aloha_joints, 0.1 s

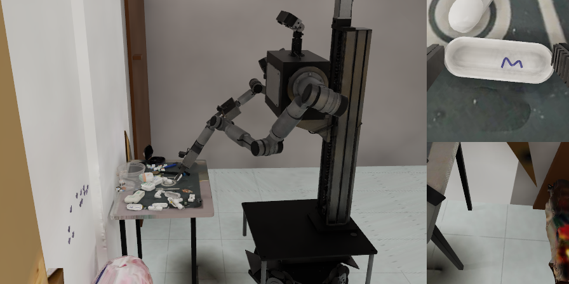R joints 64 -68 -68 -139 27 64 2, 310 -411 151, 79 -3 -62, 0 -100 4, 92. L joints -111 -124 152 -55 21 74 -54, 482 -74 31, 51 -15 -85, -27 -96 0, 60. Camera 519 1773 860, -10 -93 -34, -99 10 0
[-1.941, -2.156, 2.648, -0.967, 0.369, 1.295, -0.941, 0.66, 1.109, -1.194, -1.183, -2.432, 0.480, 1.125, 0.035, 1.00]

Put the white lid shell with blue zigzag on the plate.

[-1.922, -2.164, 2.628, -0.952, 0.392, 1.271, -0.933, 0.58, 1.109, -1.194, -1.183, -2.432, 0.480, 1.125, 0.035, 1.00]
